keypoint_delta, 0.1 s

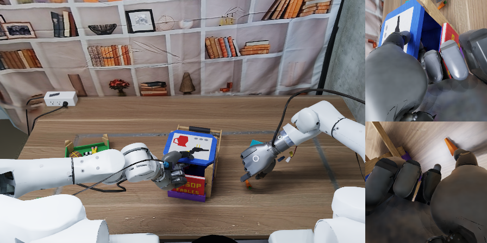R 235 905 671, -4 94 34, 99 0 11, 32, tips -61 -143 232, -59 -185 231, -28 -136 138, -7 -141 132, 7 -152 120. L 20 778 653, 90 11 43, -7 99 -10, 8, tips -58 158 216, -59 175 217, -32 148 126, -15 158 120, 5 162 111. Camera 963, -1 68 73, 100 1 0

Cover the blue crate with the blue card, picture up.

R500500500496501499505500500t500500500m500500500 L500507500501492501499508500t500500500i500500500m500500500r500500500
